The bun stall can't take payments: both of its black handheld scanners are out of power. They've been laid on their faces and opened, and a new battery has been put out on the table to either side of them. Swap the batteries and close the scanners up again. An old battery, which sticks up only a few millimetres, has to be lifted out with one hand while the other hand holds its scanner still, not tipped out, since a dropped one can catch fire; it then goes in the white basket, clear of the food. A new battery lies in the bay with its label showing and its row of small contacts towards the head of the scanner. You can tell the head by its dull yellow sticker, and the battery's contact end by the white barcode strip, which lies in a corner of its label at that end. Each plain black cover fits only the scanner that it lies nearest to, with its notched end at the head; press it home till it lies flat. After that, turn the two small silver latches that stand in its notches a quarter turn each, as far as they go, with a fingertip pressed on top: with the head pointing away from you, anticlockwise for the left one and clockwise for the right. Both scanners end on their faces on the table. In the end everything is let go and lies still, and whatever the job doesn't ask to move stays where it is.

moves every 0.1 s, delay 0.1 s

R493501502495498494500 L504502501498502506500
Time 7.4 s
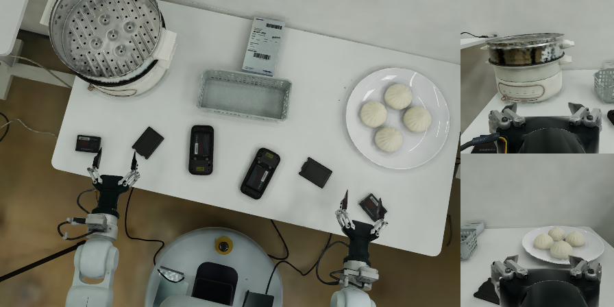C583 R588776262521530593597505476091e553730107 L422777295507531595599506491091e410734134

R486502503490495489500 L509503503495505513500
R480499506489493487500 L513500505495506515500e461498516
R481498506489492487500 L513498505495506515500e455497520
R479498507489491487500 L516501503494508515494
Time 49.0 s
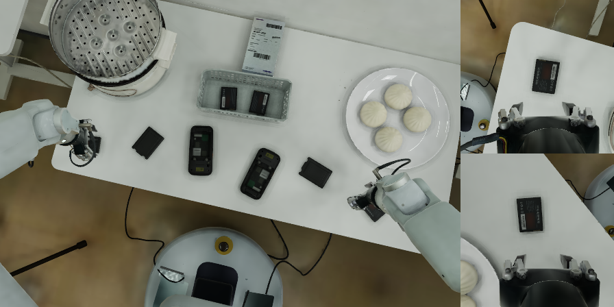C583 R589794262495599510416501445063e606646205 L399796300506600502494499600070e381641255

R518504491499497499500 L490505499499505501500
R515504491499497500500 L491505500499505501500
R513503493 L493505500499504500500e495507499
R512503493500499500500 L494505499499503500500e493507497
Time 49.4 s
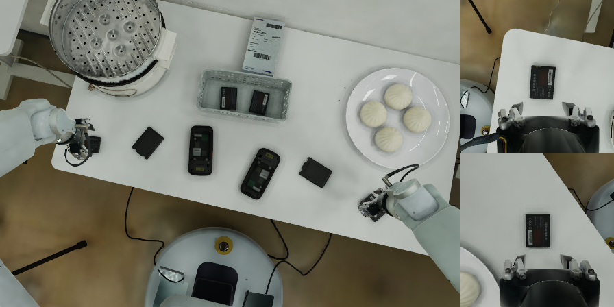C583 R597797257495600508420501440063e607646204 L396799300506600502503498600070e381643256

R509502495 L496504499499503500500
R508502496500499500500 L498502500499503500500
R507501497 L497502500500503500500
R508501497500499500500 L497502499500503500500
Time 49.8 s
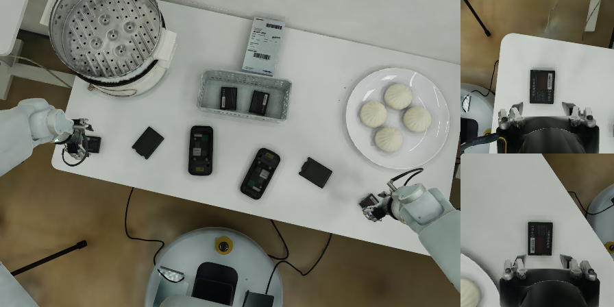C583 R601798255495600508422501438063e607646203 L394800301506600501506498600070e379645255

R507502496 L497503498
R505501498 L497502498
R502500499 L498501499
hold
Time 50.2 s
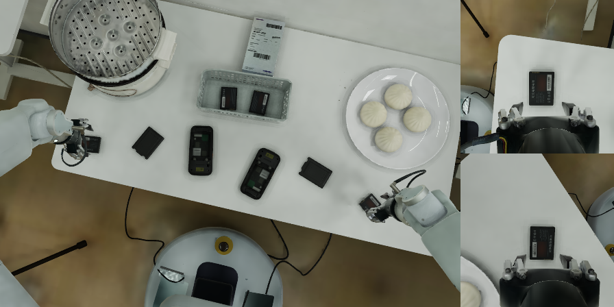C583 R602798254495600508422501437063e608646202 L394801301507600502508498600070e379645256

L499500498
hold
hold
hold
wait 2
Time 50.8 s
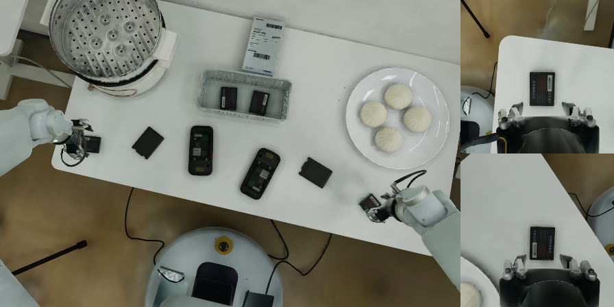C583 R603798254495600508422501437063e608646202 L393801300507600501508498600070e380646256

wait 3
R504505496500499500500 L494503502
R506508493 L489507502500501500500
R506509491 L488508500
R504509494 L491509499
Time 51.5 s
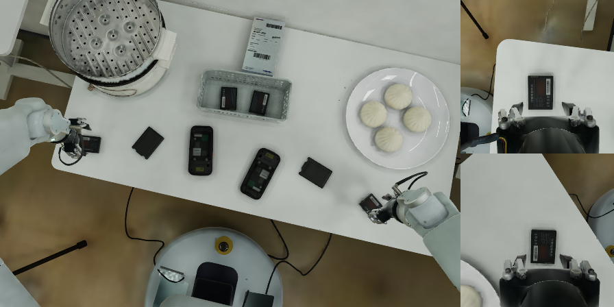C583 R604800253495600508423501437063e608647202 L391802301507600501509498600070e380647256

R503508496 L494509499
R502508497 L495509499
R501508498 L496508500
R500505499 L497505501
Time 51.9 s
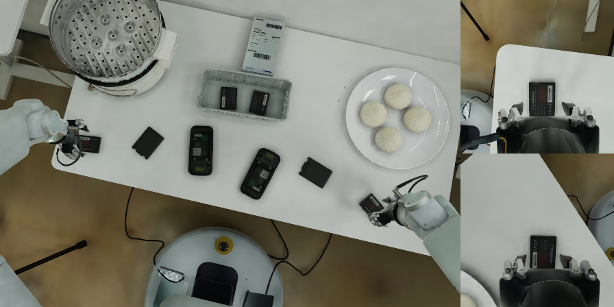C583 R605803251495600508422501437063e608649202 L389805301506600501509499600070e380649257

R499505500 L499506500
R499506502 L501507500e497508500
R499506501 L501507499e497507500
R498503501 L500504499
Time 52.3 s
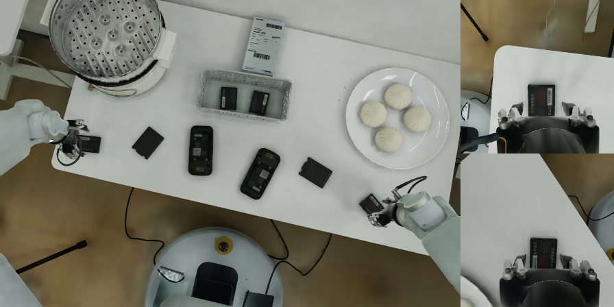C583 R606805250495600507422501437063e608651202 L388807301506600501509499600070e379651257

R498501501 L500502499
R498500502500499500491 L500501499500500500491
R498500502500499500491 L500501499500500500491
R498500502500499500482 L500501499500500500482
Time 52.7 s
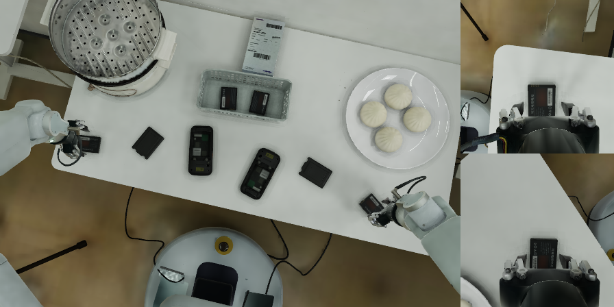C583 R606805251495600507423501437059e608651203 L388807301507600501509499600066e379652257

R499500501500500500482 L500501499500500500482
R499500500500500500482 L500500500500500500482
R499500500500500500482 L500500500500500500482
R500500500500500500491 L500500500500500500482
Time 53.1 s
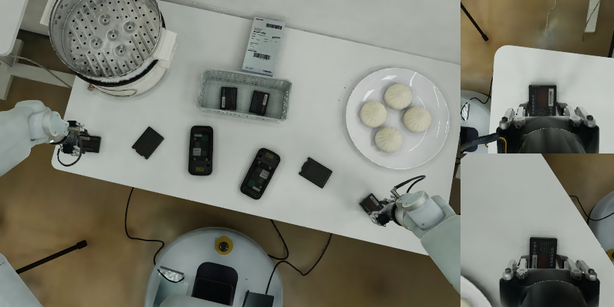C583 R605805251495600507423501436050e608651203 L388808301506600501509499600049e379652257

R500500500500500500491 L500500500500500500491
R499500500500500500491 L500500500500500500491
L500500500500500500491
hold
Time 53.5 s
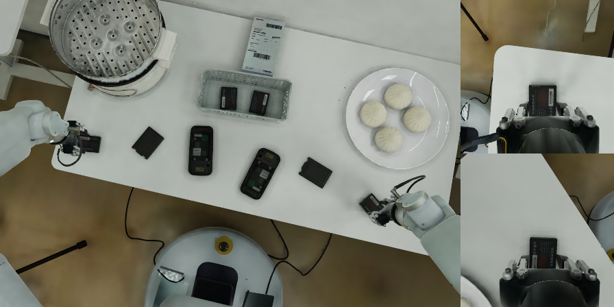C583 R605805251495600507423501436050e608650203 L388808301506600501509499600049e379651257

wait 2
R500492500 L500488500500497500490
R500484500500501500490 L501476500499494500490
R496474502500507500490 L511469502500487500490
R491468503500512500490 L521470503500482501490
R478476508500514500490 L532481500500482500490
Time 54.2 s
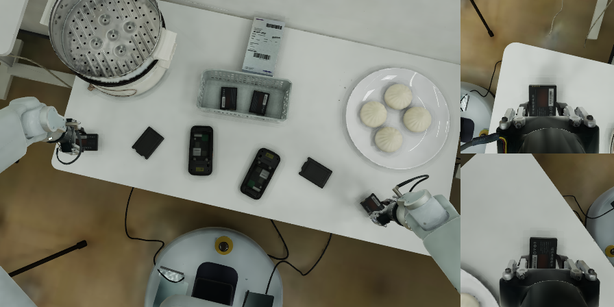C583 R604800251496600507420501440050e609647201 L389801301505600501498499600049e377647254

R469487511501514500490 L537491502500483500490
R473495508501508501490 L528497500500489500490
R473498507500507501490 L527499500500490500490
R471500508499511500490e491499518 L530500499500485500490
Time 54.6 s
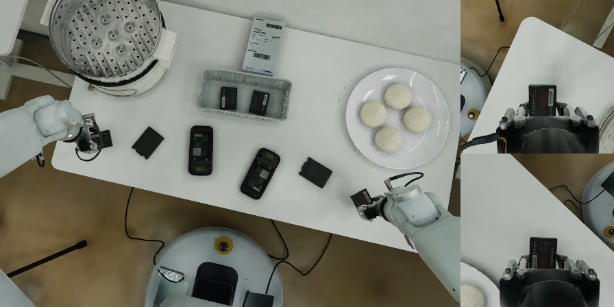C583 R594793254497600508410501456050e609645199 L401796302504600502473499596049e378644254

R472500507499508501490e489495520 L528500500500489499490
R474500507500507500490 L528500499500489499490
R470501509500511499490 L530500500500485500490
R472501506500508500490 L527499499500489500490
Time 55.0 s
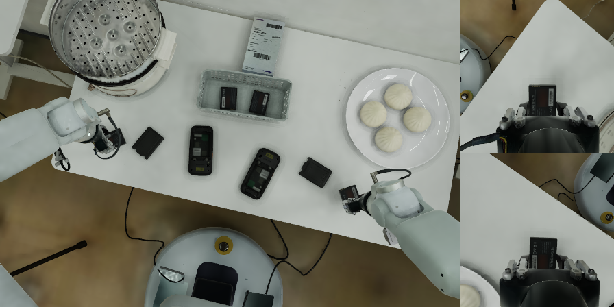C583 R584793257499600508404501471050e606644205 L411796302503600503454499589049e379645255

R472500507500507500490e487498520 L527500500500489500490
R470500508500511500490e485498523 L531501500500485500490e518500512
R475500507499507500490 L528500499500489499490e522495513
R473501507500507500490 L525499499500490500490
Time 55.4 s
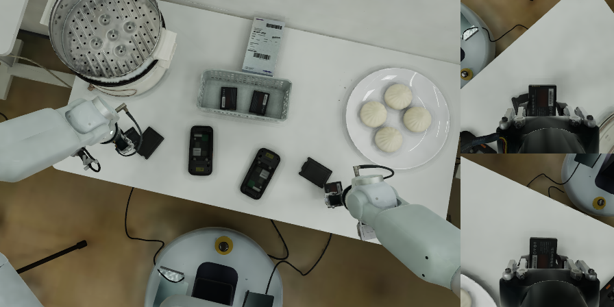C583 R572793260499600508401501484050e601645212 L423796302503600504438499578049e383646258

R470501510500511499490 L526500500500485501490
R472500507500507501490 L527500500500489500490
R473500508500507501490 L527500499500489500490e523496511
R470500508500512500490 L529500500500485500490e528495513
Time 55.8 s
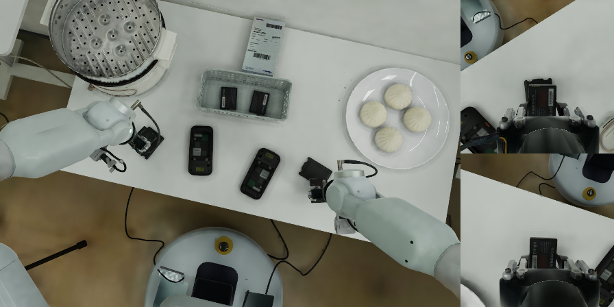C583 R562793263500600508400501497050e597646218 L432796302502600504424499566049e389647262

R473500508500508500490 L523499501500490500490
R472500507500507500490 L523500501500489500490
R470501510501511499490 L529500502501484500490
R473500509501508500490 L527499502501489500490
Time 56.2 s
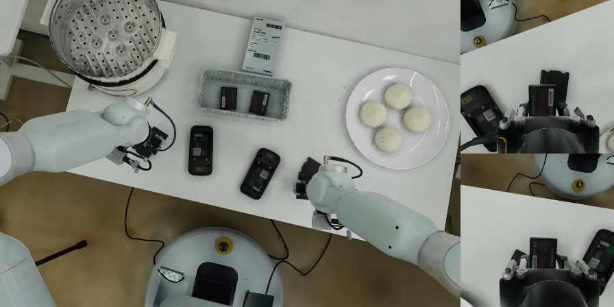C583 R551793265502600507401501513050e593648223 L442796301501600504413498549049e397646266

R473500508500508500490e491512511 L526500501501489500490e520501507
R471500510500512500490e489514513 L530501501501485500490e522503508
R472501509501508501490 L526499501501489500490
R473501509501508500490 L525499502500489499490
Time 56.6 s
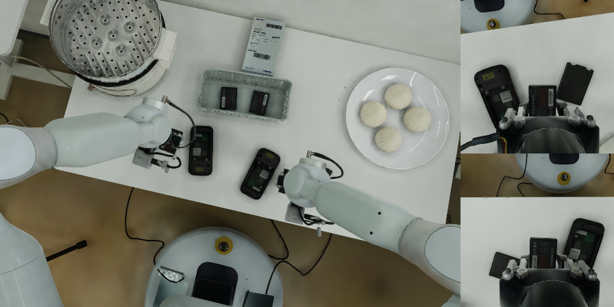C583 R540793268503600507404501527050e588652229 L453796301500600505405498533049e405647269

R471501510500511500490 L529500503501485499490
R473500509500508500490 L526500503501488500490
R479500508501506500490 L522500501500490500490
R482500507501506500490 L521500503501489500490
